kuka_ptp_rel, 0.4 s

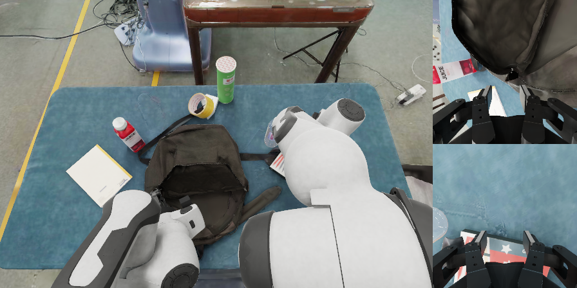R joints -140 -33 134 -129 48 145 -60, 524 -335 38, 3 4 -100, -47 -88 -5, 50. L joints 12 -25 -40 -171 71 161 -74, 348 150 137, 55 33 -76, -71 -28 -64, 40. Camera 222 -31 861, 39 1 -92, -2 -100 -2

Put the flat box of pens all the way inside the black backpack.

R: PTP_REL {A1 -0.89, A2 -1.49, A3 0.62, A4 1.27, A5 0.84, A6 -0.37, A7 0.85}
R: GRIP(50.1)
L: GRIP(39.6)
